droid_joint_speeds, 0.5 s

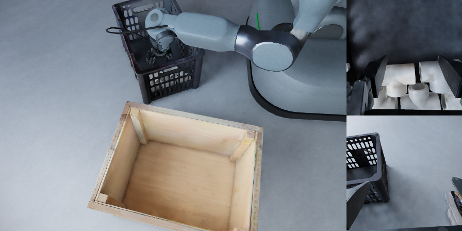R joints -126 64 69 135 33 -24 -23, 302 -332 398, 79 21 -57, 27 -96 2, 101. L joints 52 -81 -5 -75 51 36 65, 422 55 62, 11 -26 -96, -94 -34 -1, 64. Camera 306 713 862, 5 -45 -89, -100 -6 -2

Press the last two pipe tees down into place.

[0.00, 0.00, 0.00, 0.00, 0.00, 0.00, 0.00, 0.00, -0.02, -0.09, 0.01, 0.14, 0.04, 0.09, -0.10, 0.36]
